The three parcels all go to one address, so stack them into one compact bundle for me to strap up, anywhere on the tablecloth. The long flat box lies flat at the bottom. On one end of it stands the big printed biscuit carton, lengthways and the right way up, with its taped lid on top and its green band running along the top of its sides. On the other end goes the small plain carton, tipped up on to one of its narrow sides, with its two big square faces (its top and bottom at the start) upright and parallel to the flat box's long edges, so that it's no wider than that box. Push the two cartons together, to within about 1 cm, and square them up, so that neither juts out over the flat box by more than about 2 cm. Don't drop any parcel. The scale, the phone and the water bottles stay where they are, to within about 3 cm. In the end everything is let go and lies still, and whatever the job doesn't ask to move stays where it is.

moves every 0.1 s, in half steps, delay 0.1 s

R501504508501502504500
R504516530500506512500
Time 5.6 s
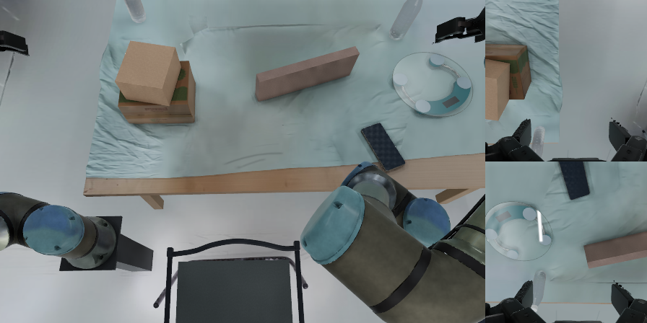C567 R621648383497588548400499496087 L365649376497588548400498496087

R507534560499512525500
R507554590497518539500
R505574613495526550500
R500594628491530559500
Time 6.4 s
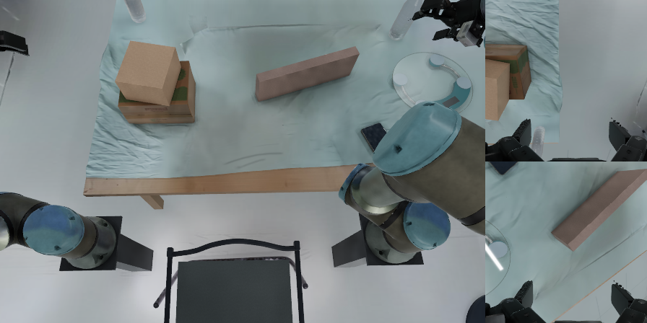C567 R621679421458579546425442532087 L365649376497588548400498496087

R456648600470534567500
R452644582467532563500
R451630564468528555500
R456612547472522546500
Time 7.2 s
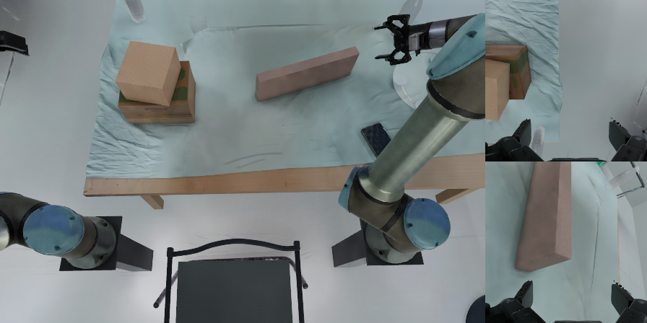C567 R608716442431560541478429567087 L365649376497588548400498496087

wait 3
L500500502
L505502507500498498500
L511502516502494498500
L517504527501490496500
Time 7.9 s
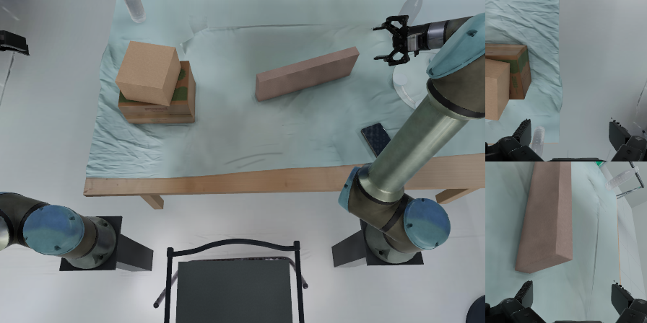C567 R608716442431560541478429567087 L366649377497588548400499495087

L523504534503488493500
L530508541502484491500
L538508548504482491500
L545512555502480491500
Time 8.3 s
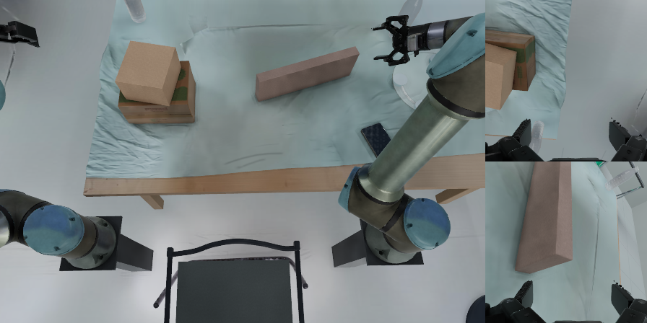C567 R608717442431560541478429567087 L371650384496587549401504486087

L552514559504478489500
L561516562504476487500
L569516564505474485500
L575520565505472483500
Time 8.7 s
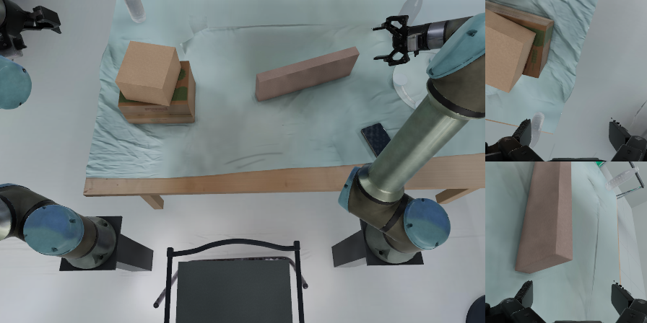C567 R608717442431560541478429567087 L381653395496586550405512472087

L584520568509470482500
L590524566509468482500
L599528563508468480500
L606532557508468478500
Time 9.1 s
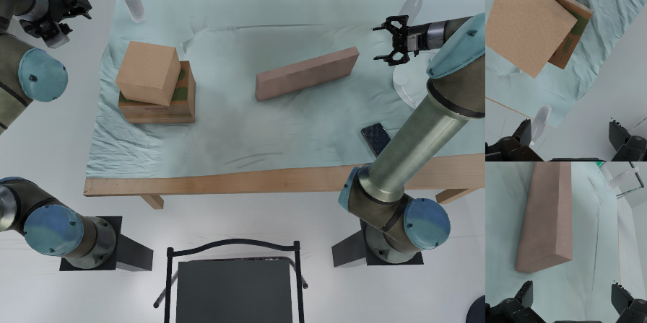C567 R608717442431560541478429567087 L397658407495584554414524455087

L614532556510468476500
L619534551510468476500
L622536544509468474500
L627538537509468474500
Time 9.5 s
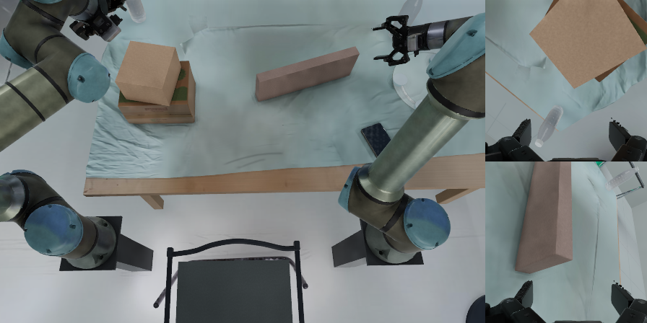C567 R608717442431560541478429567087 L419664416497582558430539440087

L628540531511468471500
L631542524511468471500
L631544516511470470500
L632548508509470470500
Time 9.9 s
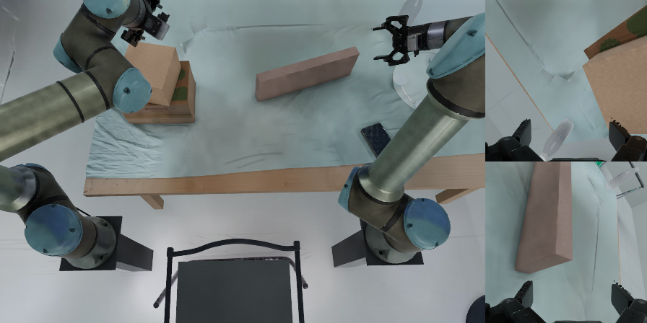C567 R608717442431560541478429567087 L442672420499578563452554431087

L631544502509472470500
L627546494509472470500
L622544489509476470500
L617544482509476470500
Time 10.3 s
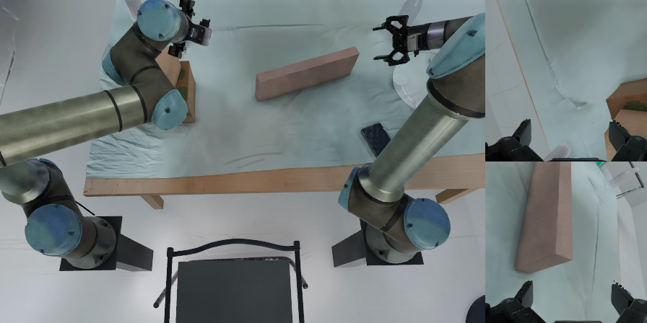C567 R608717442431560541478429567087 L466680420503574567476565428087

L610544477507478470500
L601544475505478473500
L595540474505480473500
L589538473505482475500
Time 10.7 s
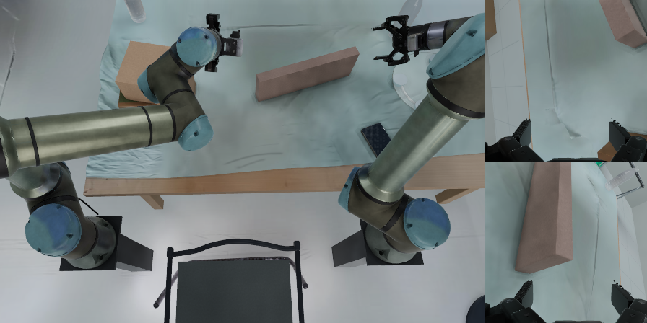C567 R608717442431560541478429567087 L484688415506571570498570429087

L580534471505486475500
L568532473504488479500
L558528475503488481500
L549524479501490486500
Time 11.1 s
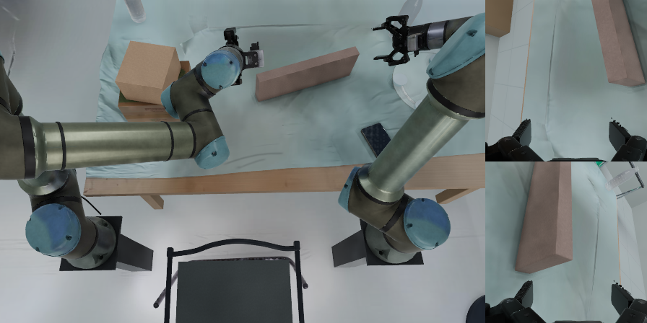C567 R608717442431560541478429567087 L497694410510568573514572432087

L541516482501492486500
L528512487502494489500
L517508491501496494500
L507506497
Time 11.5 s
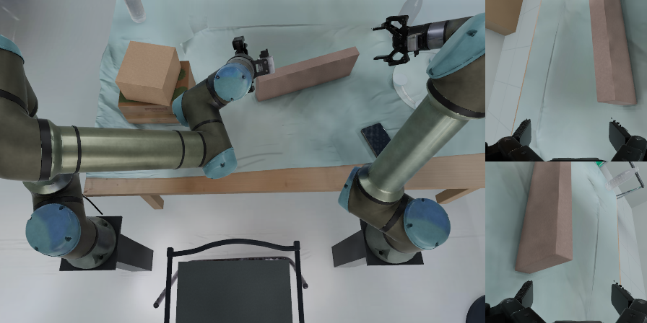C567 R608717442431560541478429567087 L503696407512566574522571433087

L502504500
hold
hold
hold
